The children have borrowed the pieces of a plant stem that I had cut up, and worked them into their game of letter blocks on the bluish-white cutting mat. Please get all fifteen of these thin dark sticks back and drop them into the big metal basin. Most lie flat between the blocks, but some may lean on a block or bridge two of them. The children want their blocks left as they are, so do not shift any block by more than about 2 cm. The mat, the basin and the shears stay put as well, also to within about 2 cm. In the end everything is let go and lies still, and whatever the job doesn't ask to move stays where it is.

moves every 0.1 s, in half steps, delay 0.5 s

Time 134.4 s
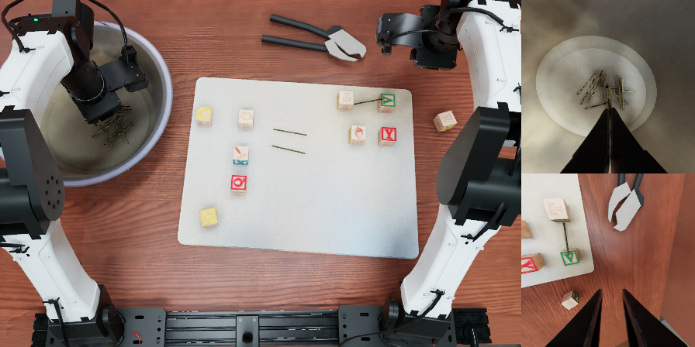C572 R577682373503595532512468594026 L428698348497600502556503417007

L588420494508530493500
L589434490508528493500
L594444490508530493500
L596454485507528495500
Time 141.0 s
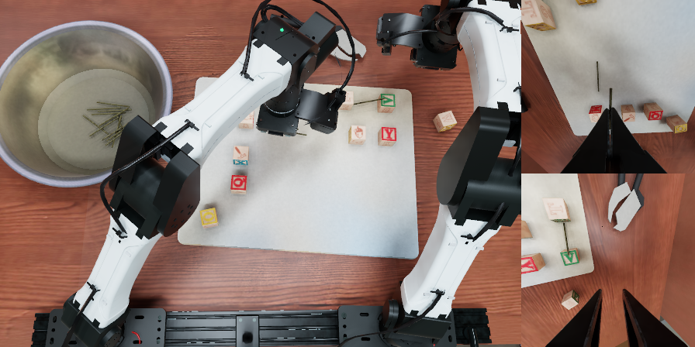C572 R577682373503595532512468594026 L509690339501600502484502401003

L402460501503476499498
L403462503504476497498
L403466503504476497498
L405468502502478496498
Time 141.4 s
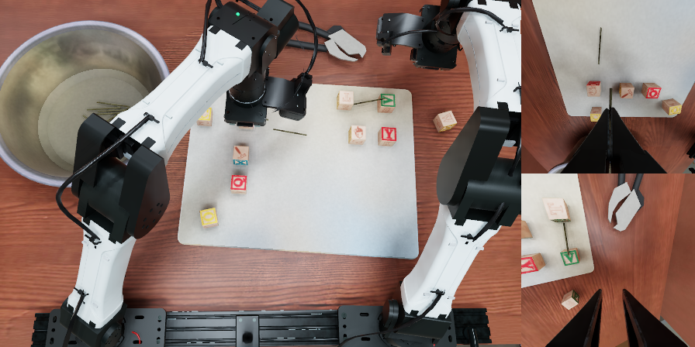C572 R577682373503595532512468594026 L496686340499600501493501400003

L405472502503478495498
L406476501503478495498
L407478499503478495498
L411484501504478493498
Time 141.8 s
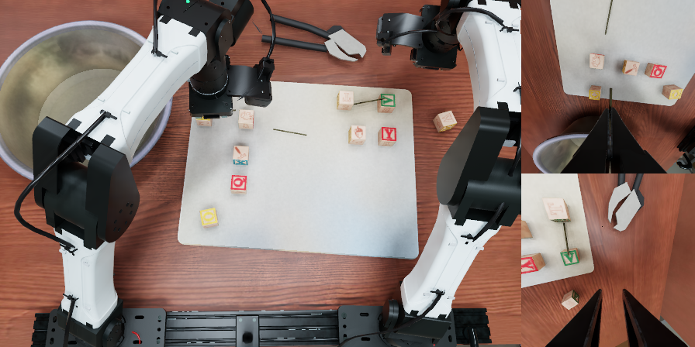C572 R577682373503595532512468594026 L480681342499600502507502400003

L412490502504478493498
L421494497502480492498
L424508496501482494498
L428518496501482494498
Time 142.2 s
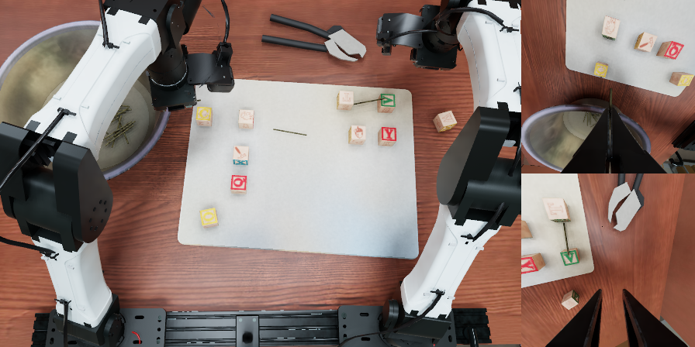C572 R577682373503595532512468594026 L465679344499600502521502402003

L431534495501480494498
L436542493500480496498
L444546491497482496498
L464532487495488496498
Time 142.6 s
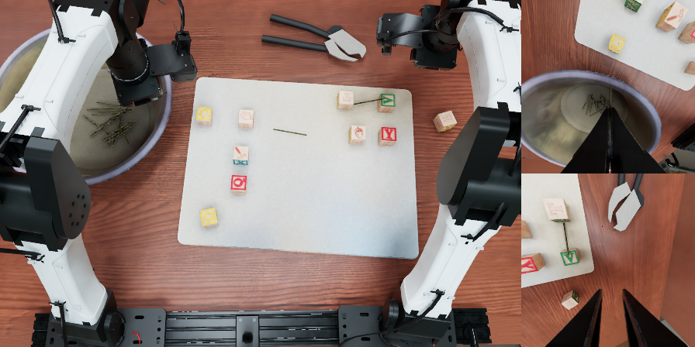C572 R577682373503595532512468594026 L450679347500600503533503406003

L470534488495488497498
L475540488495490497498
L471546486492490498498
L473544482490490497498
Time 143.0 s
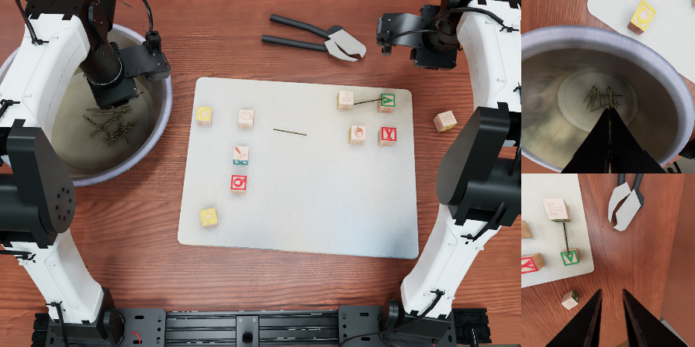C572 R577682373503595532512468594026 L439686349500600505543505410003

L477538484492490498498
L481532484492490498498
L482530482492492498498
L481530484494490499498
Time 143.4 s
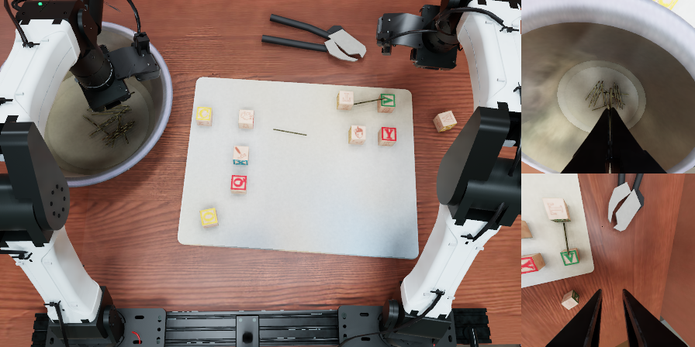C572 R577682373503595532512468594026 L434689351500600507547506412003

L479530483494490499498
L482528482494490499498
L485524481492492498498
L487520480492492498498
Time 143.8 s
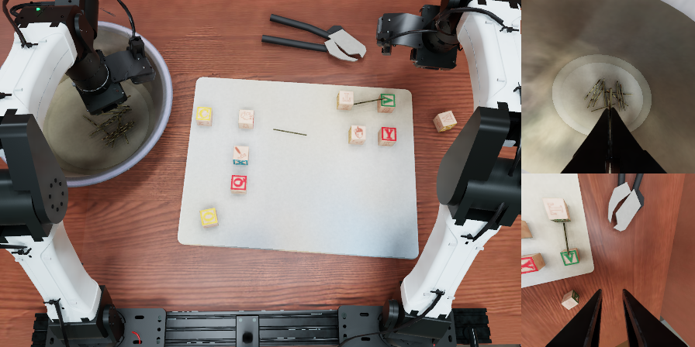C572 R577682373503595532512468594026 L432693351499600506549505413003

L489518481494494499498
L491514482494494499498
L492514480494494499498
L492514480494494499498
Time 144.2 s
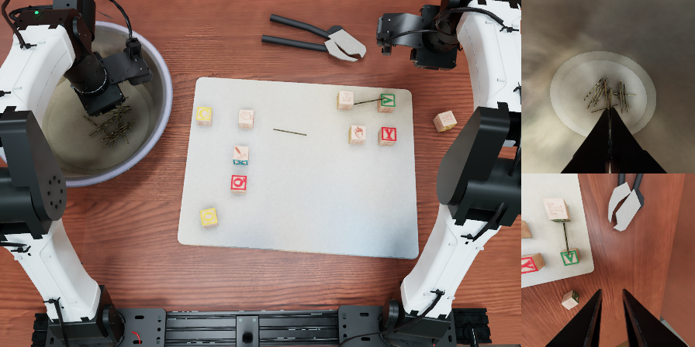C572 R577682373503595532512468594026 L430695351499600506551506414003

L492510485496494498498
L495504493
hold
hold
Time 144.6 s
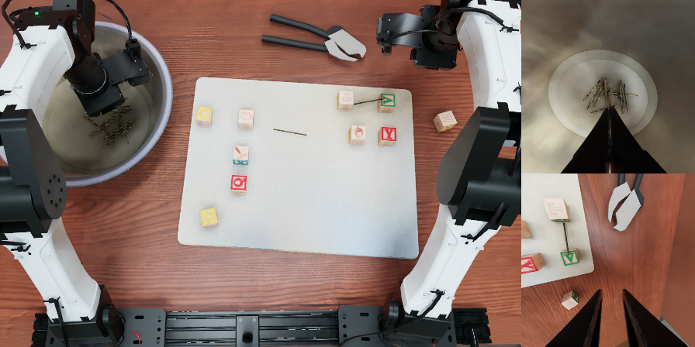C572 R577682373503595532512468594026 L430696351499600505551505414003

L502496501
L502496501
L502496501
L502494501
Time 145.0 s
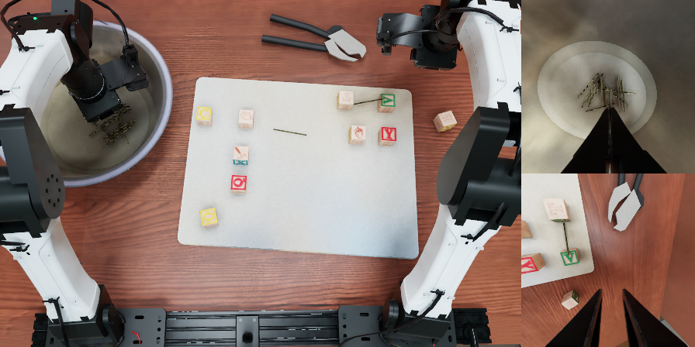C572 R577682373503595532512468594026 L429698349499600503553503416003

L502494501
L502494501
L502494501
L502494501
L525462512505510498525
L550430525510518498525
L578398527511528496516
L603378526513536497500
L600394514508536497500
L588418507505532498500
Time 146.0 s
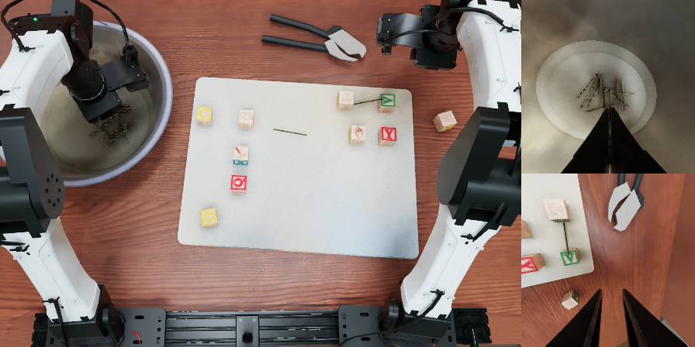C572 R577682373503595532512468594026 L429698349500600502554502416007

L584446501503528499500
L588462498501526498500
L591474496498526499500
L591492496497526501500
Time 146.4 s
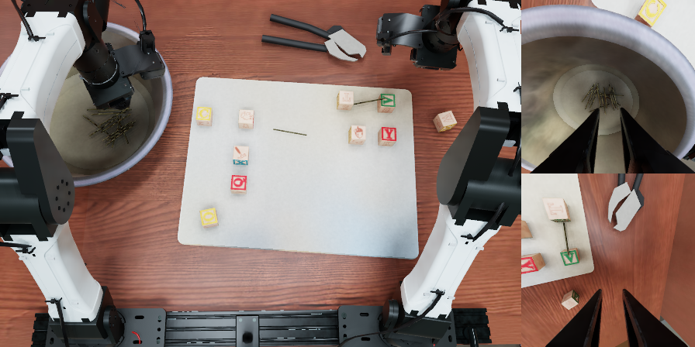C572 R577682373503595532512468594026 L440685350502600503544502410027

L593512497495524502500
L592526494492522503500
L591534496494522504500
L590534498496520505500
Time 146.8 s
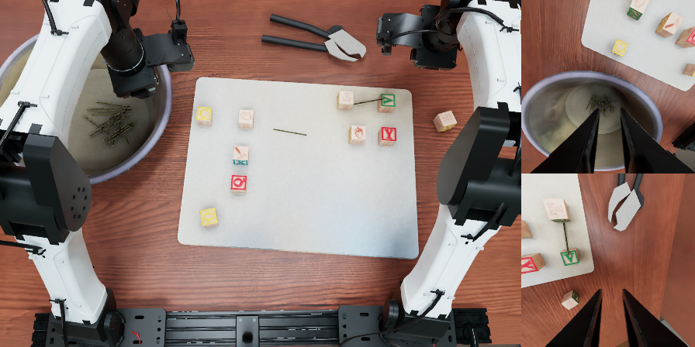C572 R577682373503595532512468594026 L451676349503600504532503405027

L589536499496520505500
L589540501497518505500
L587542500497518505500
L585544499497518505500
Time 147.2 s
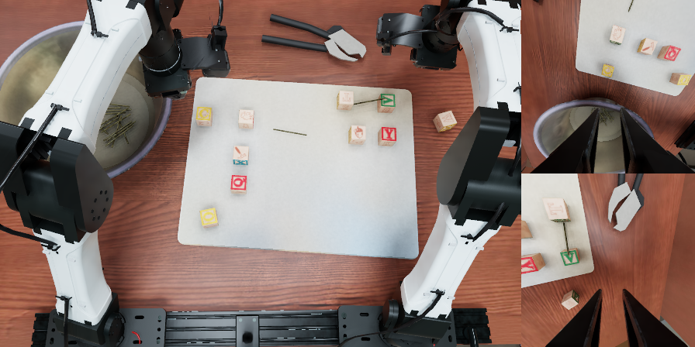C572 R577682373503595532512468594026 L468674348503600503518502402027

L583546498499518506500
L581550498499518506500
L581550498499518506500
L580556501501518507500
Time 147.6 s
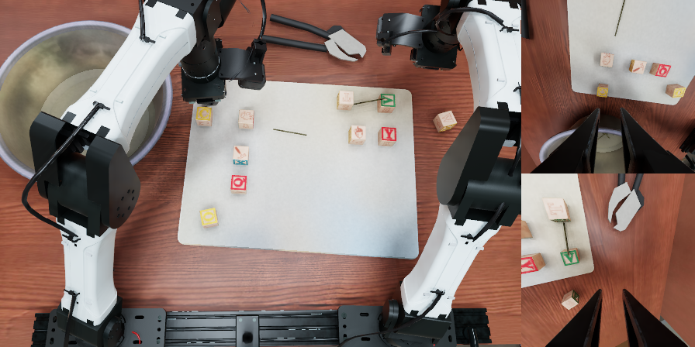C572 R577682373503595532512468594026 L482679347503600501507501400027

L576560499501518507500
L572562498500516509500
L567570500501516507500
L561572499501514507500
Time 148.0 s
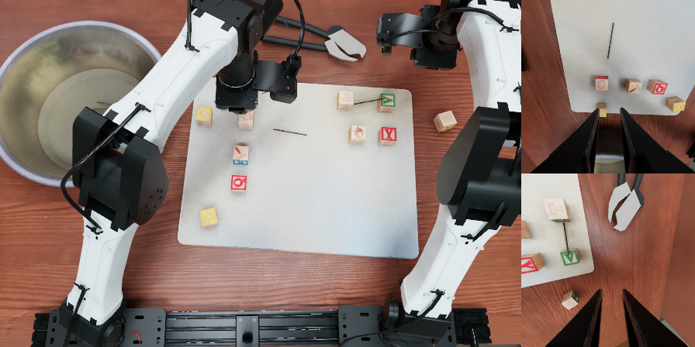C572 R577682373503595532512468594026 L495684345503600500497500400027

L541560498499510506500
L527556504502506505500
L514554507503504504500
L509556504502502505500
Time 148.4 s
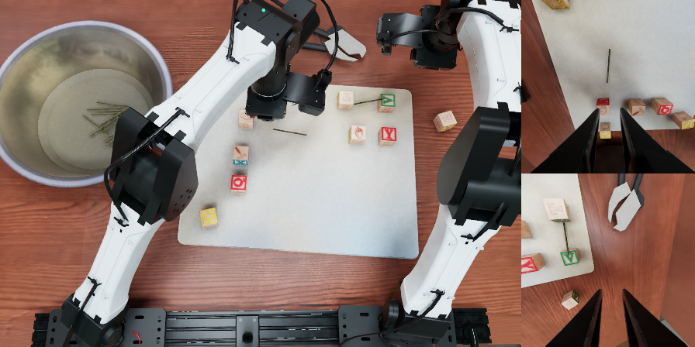C572 R577682373503595532512468594026 L507692345502600500488500401027

L500562491496502509500
L498558490496502509500
L498556490495504511500
L498554490495504511500
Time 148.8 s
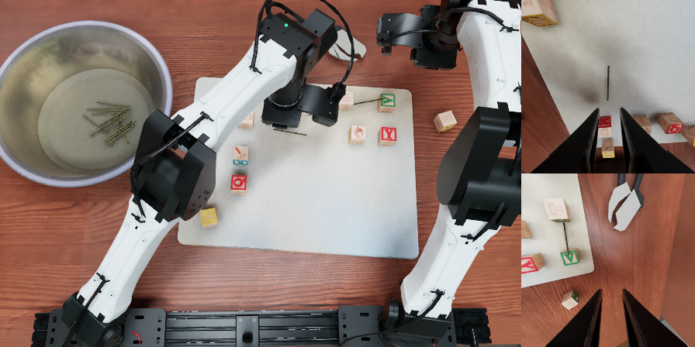C572 R577682373503595532512468594026 L513699345502600500484500401027

L499552493496504509500
L503550495498504508500
L503550495496504509500
L500546491496504509500
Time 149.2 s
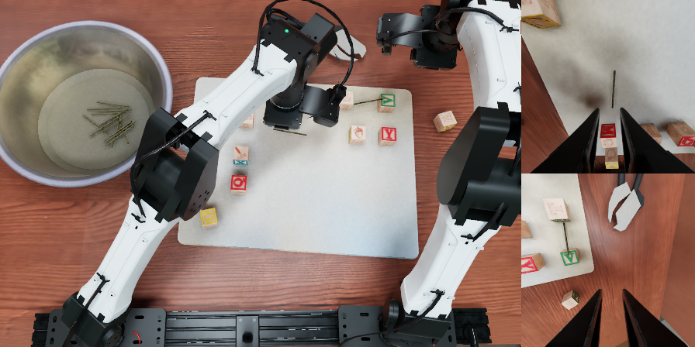C572 R577682373503595532512468594026 L514703346503600501484502401027

L499542493496504509500
L501530494498504508500
L503528495498504508500
L503528495498504508500
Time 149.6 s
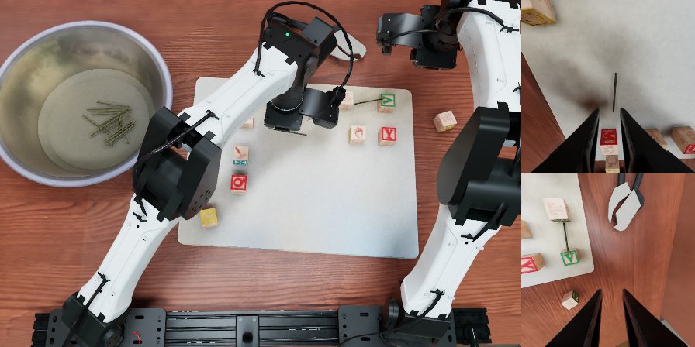C572 R577682373503595532512468594026 L514706347503600501484502401027

L503528495499504506500
L503520495
L504508497
L501506498
L500506500
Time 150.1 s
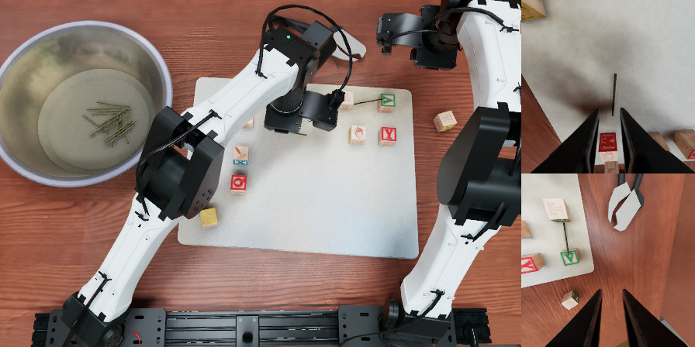C572 R577682373503595532512468594026 L514708346501600500484500401027

L500504500
L498504499
hold
hold
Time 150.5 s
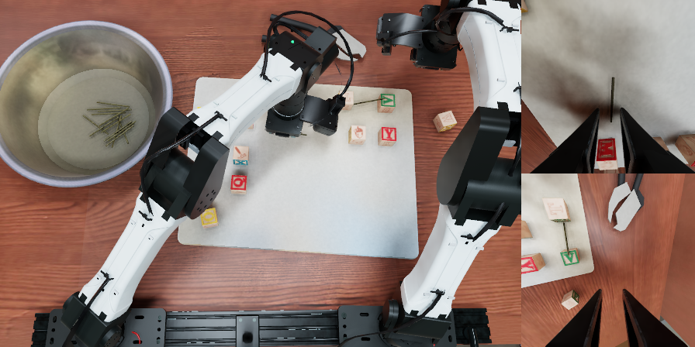C572 R577682373503595532512468594026 L514711346499600500483499402027

hold
R495504497496500500500 L498498499499500502473
R489508495492500503500 L498494499500500500473
R486512493491498505500 L500494500500500500493
R482514500490498506500 L498494499
R477520497488498507500 L506476510504500497500
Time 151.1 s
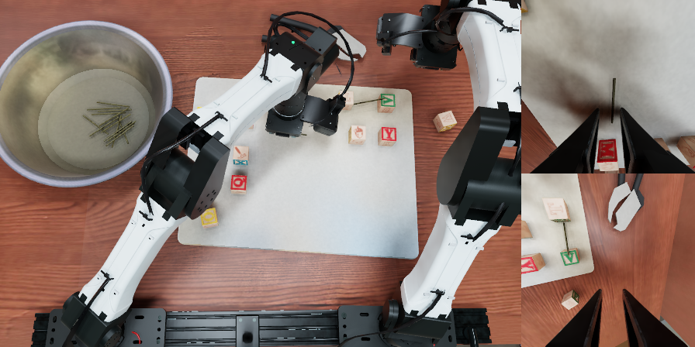C572 R577682373503595532512468594026 L514711346499600500482500402027

R471522499488498510500 L515458519508500493500
R470520501489498508500 L515428519508500493500
R470516501491498509500 L510408512505500494500
R472514502492498507500 L509410509504500495500
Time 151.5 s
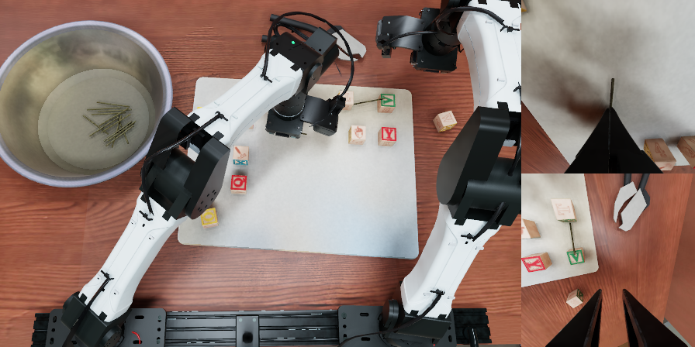C572 R576683371503596528512472595026 L514711346499600500482500402000

R473516500493498505500 L483424507504494495500
R472516502493498505500 L459440502504490497500
R471516499491498505500 L434436494498486499500
R475514501494500504500 L444416506505486494500
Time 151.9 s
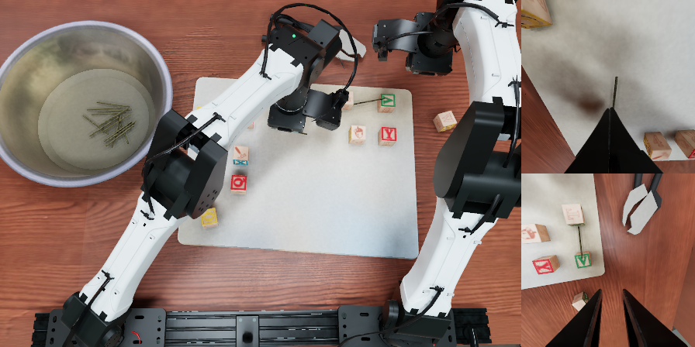C572 R574685369500598521512479597026 L515705347500600502482502402000

R475514501495500502500 L437408516511484492500
R476514499495498502500 L429418509509482491500
R476516495493498501500 L420426505506480492500
R475520492491498500500 L412428506506476492500
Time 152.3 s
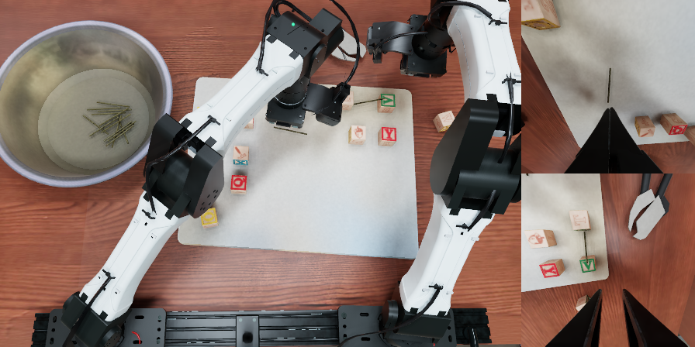C572 R572687368498599517511483598026 L513699345498600498483498401000

R476522490489498499500 L412430506507476490500
R476526490489498499500 L415434505507476490500
R478526491489500499500 L416436503508474488500
R480526490490500497500 L416440503509474487500
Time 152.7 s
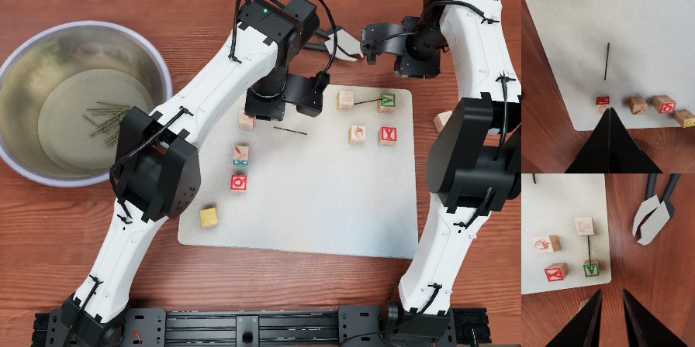C572 R570687367498599515511485598026 L504692346498600499489499401000

R481526489488500497500 L416440503509474487500
R482526487488500497500 L414444502508474484500
R482528487488498497500 L414448502508474484500
R484528488488498497500 L415450501508474484500
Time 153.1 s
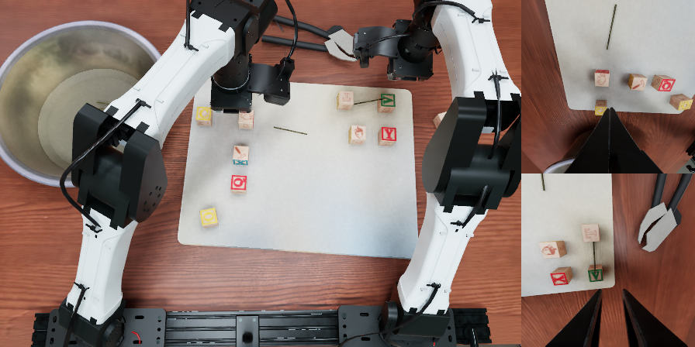C572 R566689366497599512509489599026 L488686346499600499501499400000

R483530485488498497500 L417456502507476486500
R484532483488500497500 L418462500509478487500
R485532481488500497500 L418468500509480487500
R485538477487500496500 L418478500507480486500
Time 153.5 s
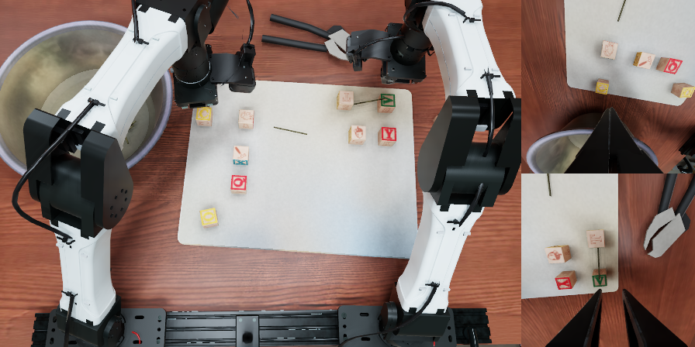C572 R563690365497600508508492599026 L474682347502600501515501401000

R486540478487500496500 L420486501508480488500
R487542476487500496500 L422494500508480488500
R488546479488500497500 L429508499506482492500
R489552481488500497500 L436516500505484494500
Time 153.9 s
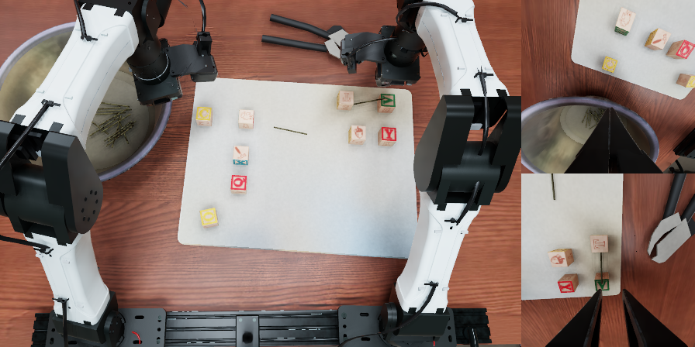C572 R561691364498600506507494600026 L459681348506600502528501404000

R491552487490500497500 L445520500504486495500
R493544488490500497500 L462510499504488495500
R495548488490500497500 L470512498502490496500
R495550491492500498500 L476516499502490496500
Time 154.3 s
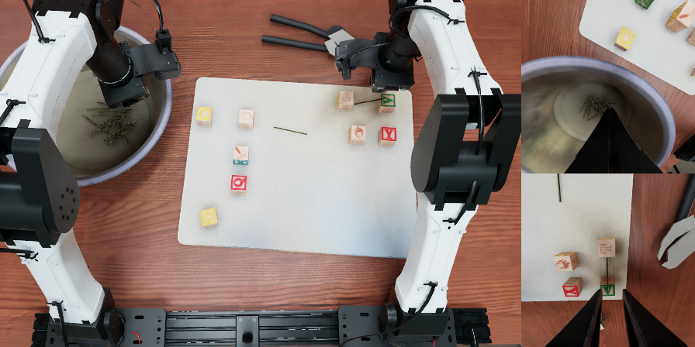C572 R559694361498600503506498600026 L445684349508600503539500408000

R495554493492500498500 L474520498501490498500
R495552488490500497500 L475522497499492497500
R495546488492500498500 L479520497496492498500
R495540488493500496500 L481518497498492499500
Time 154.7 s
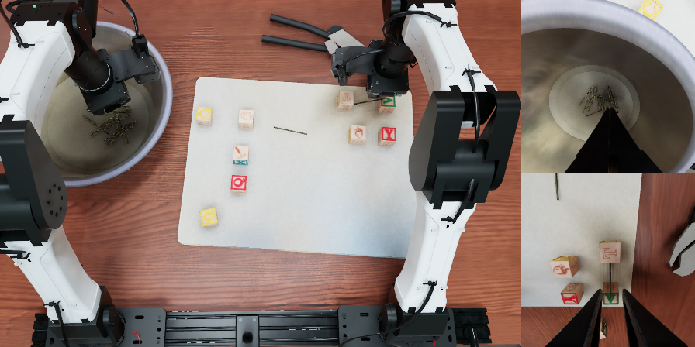C572 R559698361499600501506499600026 L436689349508600505546501411000

R495538488493500496500 L481514497498492499500
R494538490492500498500 L479512497498492499500
R496540489492500498500 L479512497498492499500
R496538489492500498500 L481514497500492500500
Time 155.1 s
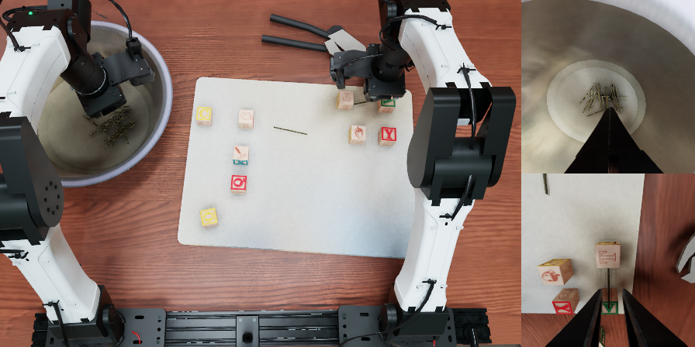C572 R559703361499600501506499600026 L433693349508599506549501413000

R496534489492500498500 L484508497500494500500
R497530487492500498500 L487504496
R497526487493500496500 L488500497
R496524489495500497500 L488498497
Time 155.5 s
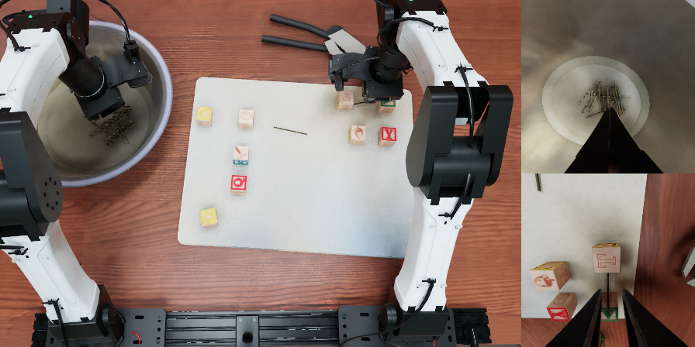C572 R558705362499600501506499600026 L432696350508600505550501413000

R496524489495500497500 L488500497
R497522487495500497500 L488498497
R496518489495500497500 L491498496
R496514494 L496498498
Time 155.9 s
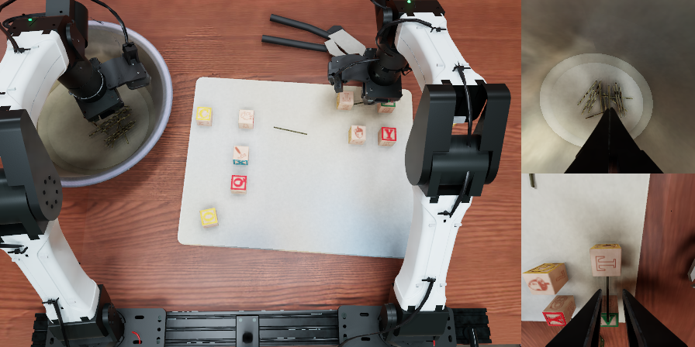C572 R558706362499600500506500600026 L431697350508600506550501414000

R499508497
hold
hold
hold
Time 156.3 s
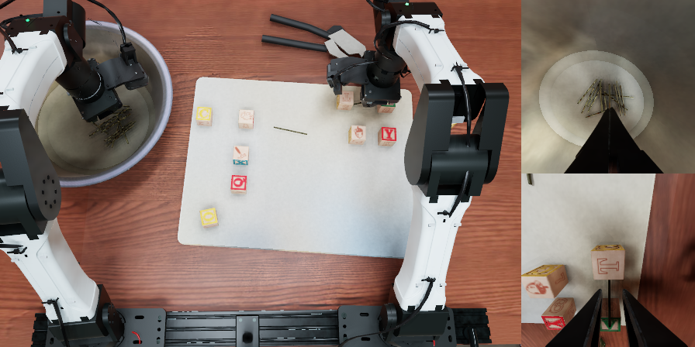C572 R558708361499600499506501600026 L430697349508600505551501414000

hold
hold
hold
hold
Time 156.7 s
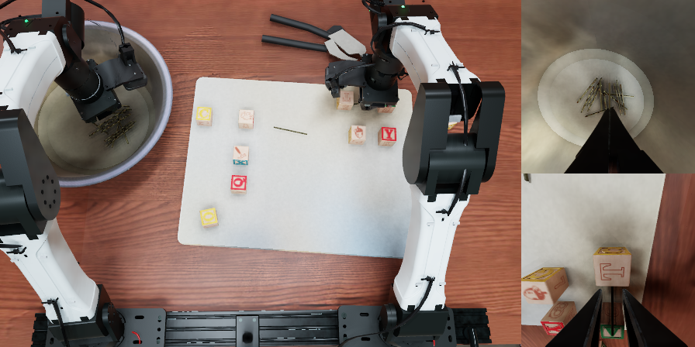C572 R558709360500600498506502600026 L430698349508600505552500415000

hold
R500500500500500500495
R500500500500500500495
R500500500500500500495
R500500500500500500495
R500500500500500500495
R500500500500500500495
R500500500500500500495
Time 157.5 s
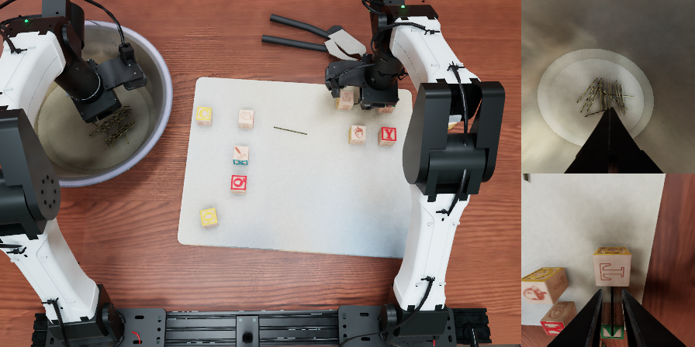C572 R558709360500600498506502600023 L430698349508600505552500415000

R500500500500500500495
R500500500500500500495
R500500500500500500495
R500500500500500500495
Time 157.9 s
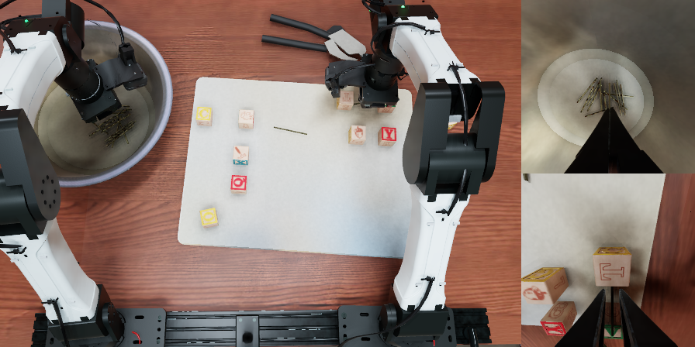C572 R558709360500600498506502600017 L430698349508600505552500415000

R500500500500500500495
hold
hold
hold
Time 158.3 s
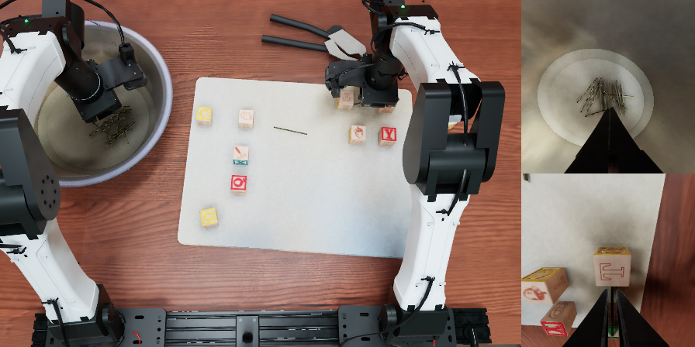C572 R558709360500600498506502600008 L430698349508600505552500415000

R502494505502500501500 L490488511506498501527
R503486508504500500509 L483480521511496501527
R505474512 L474472516511494501517
R509464513506500501500 L472466511508494502500
R508440524511500501500 L472460502505494503500
R505418531515500501500 L472456498
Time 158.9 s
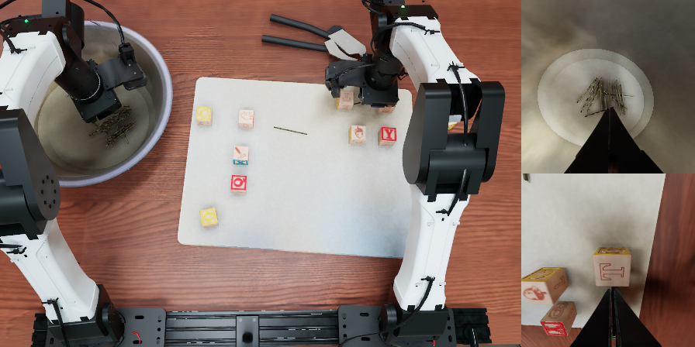C572 R558709360500600498506502600003 L430697349508600505552500415005

R478410527516500503500 L475458497503496504500
R452412516515502505500 L476462499503498504500
R437410509516504508500 L478466500500498504500
R416408512521504512500 L476468499
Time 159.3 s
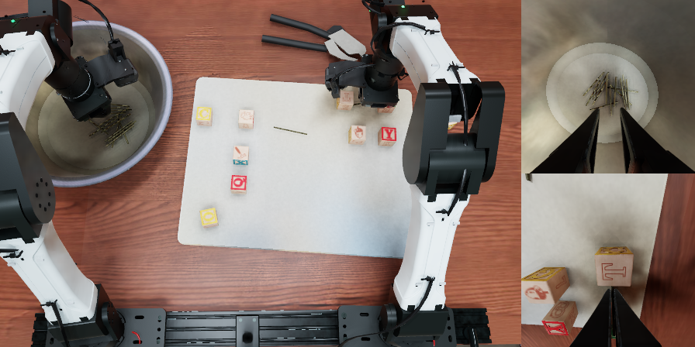C572 R558709360500600497506503600004 L426695350507599508556503417027

R409410513523506516500 L476468499502500505500
R406416510522508518500 L475468497502500505500
R402424505520510519500 L475466501502500505500
R402432501517510520500 L473468505504498506500
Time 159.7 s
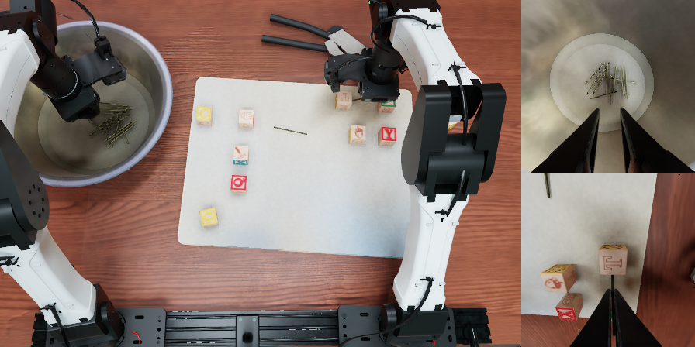C572 R555704360500600496507504600004 L423690347507599507559502419027

R401436498517510520500 L474468507505498507500
R429444499514510518500 L479474506505500504500
R428444496514510518500 L479472506505500504500
R423446498514510518500 L478472505505500504500
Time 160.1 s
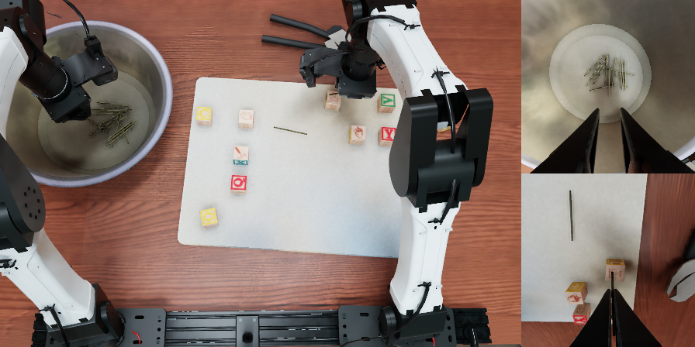C572 R544698359498600500507500600004 L420688345506600505560500420027

R409444495515510519500 L476470504505500504500
R400440495516508521500 L474468503504500506500
R402436496516510521500 L472468502504500506500
R404436495515510523500 L472470502505500507500
